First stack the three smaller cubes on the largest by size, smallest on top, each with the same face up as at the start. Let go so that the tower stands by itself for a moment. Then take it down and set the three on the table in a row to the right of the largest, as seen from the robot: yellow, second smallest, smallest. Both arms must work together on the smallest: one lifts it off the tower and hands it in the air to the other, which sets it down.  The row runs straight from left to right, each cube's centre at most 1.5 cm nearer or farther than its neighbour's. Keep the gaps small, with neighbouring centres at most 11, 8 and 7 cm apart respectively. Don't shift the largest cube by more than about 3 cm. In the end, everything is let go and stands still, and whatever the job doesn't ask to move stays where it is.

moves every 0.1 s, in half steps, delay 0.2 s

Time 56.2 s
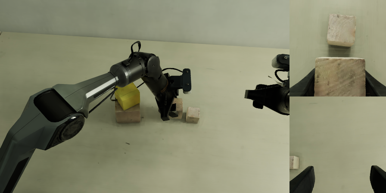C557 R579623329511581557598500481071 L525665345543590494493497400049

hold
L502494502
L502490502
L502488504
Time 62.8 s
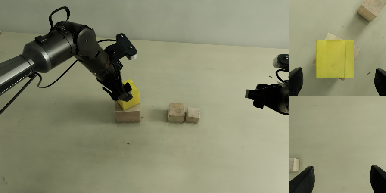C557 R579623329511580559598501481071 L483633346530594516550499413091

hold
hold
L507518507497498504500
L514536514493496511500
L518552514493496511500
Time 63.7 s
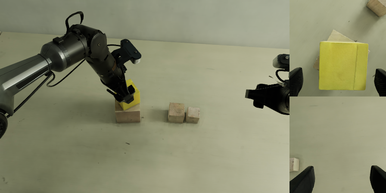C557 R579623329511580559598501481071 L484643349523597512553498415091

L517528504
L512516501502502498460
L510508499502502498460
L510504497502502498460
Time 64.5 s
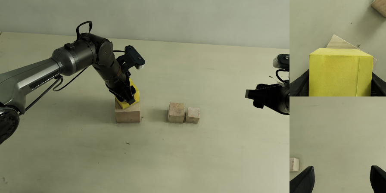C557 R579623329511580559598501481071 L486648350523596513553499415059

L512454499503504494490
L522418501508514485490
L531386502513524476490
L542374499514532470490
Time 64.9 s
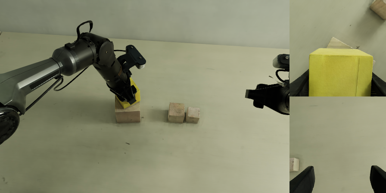C557 R579623329511580559598501481071 L487645350525596514551499414059

L548378496516532468490
L561424486511532472490
L570466477507532479490
L562490476504526485490
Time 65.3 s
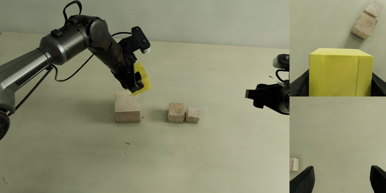C557 R579623329511580559598501481071 L496628351544589515535499406059

L552526481500526498490
L545550488499526506490
L539564489498526512490
L529574488498528516490
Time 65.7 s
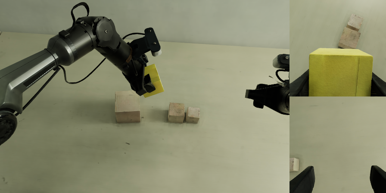C557 R579623329511580559598501481071 L505632348548587509521498402059

L521578489498528518490
L513576492498528520490
L507568495500526518490
L502558498500522516490
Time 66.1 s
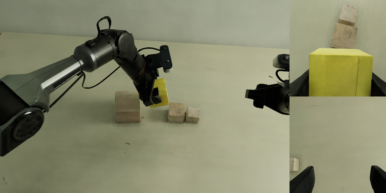C557 R579623329511580559598501481071 L510646346541591501507498400059

L500546498500520514490
L500534500499516512490
L500522498501514510490
L500516496501510508490
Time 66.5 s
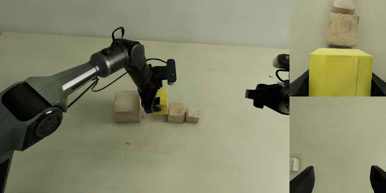C557 R579623329511580559598501481071 L511656347534594497497498400059

L498514498501508506490
L498512498501506506490
L498512498501506506490
L498512500500506504490
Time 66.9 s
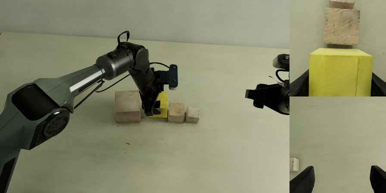C557 R579623329511580559598501481071 L511660346531595496494498400059

L500512500500506504490
L498506500500506504490
hold
L498494498
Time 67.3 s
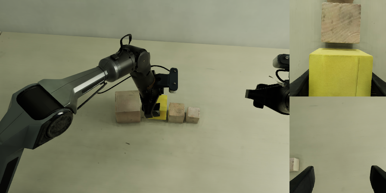C557 R579623329511580559598501481071 L511663346529596495492498400059

L500492500
L500492500
L498494498
L498498496
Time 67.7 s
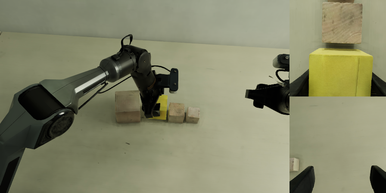C557 R579623329511580559598501481071 L511662347529596496491499400059

hold
hold
hold
hold
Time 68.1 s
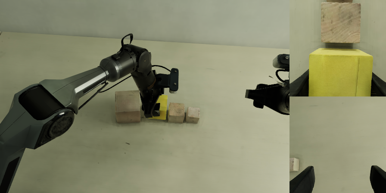C557 R579623329511580559598501481071 L511662346528596495490498400059

hold
L498506500
L494514499
L494520499
L494524499
L499518504
L501514506
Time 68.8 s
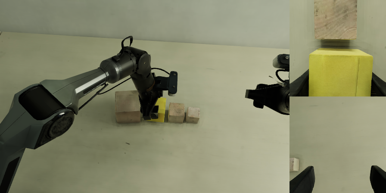C557 R579623329511580559598501481071 L509665345526596494489496401059

L503510506
L503510506
L502508504
L502508504
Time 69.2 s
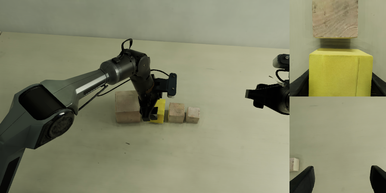C557 R579623329511580559598501481071 L509666345526596495489497401059

L502508504
L500508504
L500508504500496498534
L502508502500498498534
L502504500498498498527
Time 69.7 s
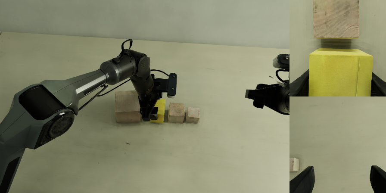C557 R579623329511580559598501481071 L509667345527596495489498401065

L500502500498498498507
hold
hold
hold
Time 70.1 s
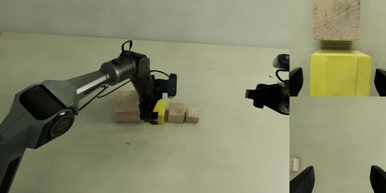C557 R579623329511580559598501481071 L510667345528596494490497401091

L498476502500500496500
L500454502501500490500
L498420500500498484500
L494390499500494480500
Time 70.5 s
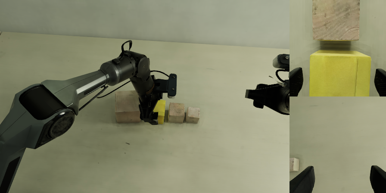C557 R579623329511580559598501481071 L510666345529595494490497401091

L487396494500480486500
L480414486499468492500
L477434481498458496500
L475442479498454498500
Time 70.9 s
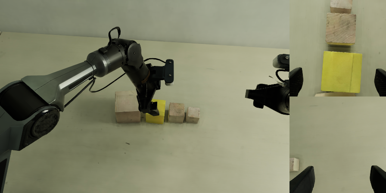C557 R579623329511580559598501481071 L509651345538592498498498400091

L476442483502452498500
L477442481504452498500
L479446476505458495500
L479450476505462495500
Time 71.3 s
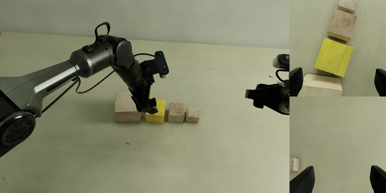C557 R579623329511580559598501481071 L504642342538592507525497403091

L488464485504476498500
L495476495504488500500
L498486500
L500490500
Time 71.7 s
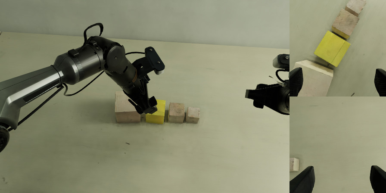C557 R579623329511580559598501481071 L502637339537592514541497409091

L500490500
L500488500
L500490500
L500494500
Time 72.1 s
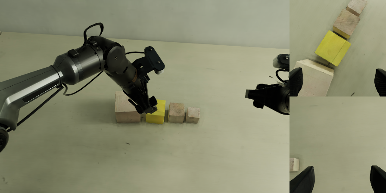C557 R579623329511580559598501481071 L501637339537592515541498409091

hold
hold
hold
hold
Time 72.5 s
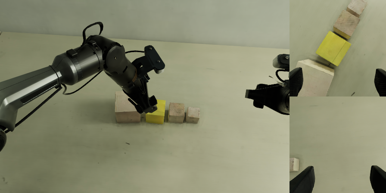C557 R579623329511580559598501481071 L501636339537592515541499409091

hold
hold
hold
hold
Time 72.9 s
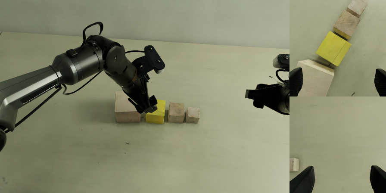C557 R579623329511580559598501481071 L501636339537592516541499409091

hold
hold
hold
hold
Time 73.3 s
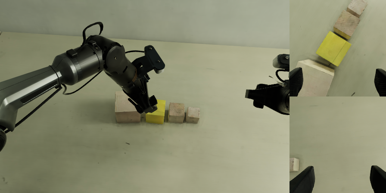C557 R579623329511580559598501481071 L501636339537592516541499409091

hold
hold
hold
hold
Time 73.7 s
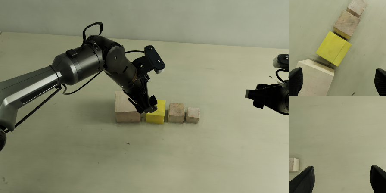C557 R579623329511580559598501481071 L501636339537592516541499409091

done
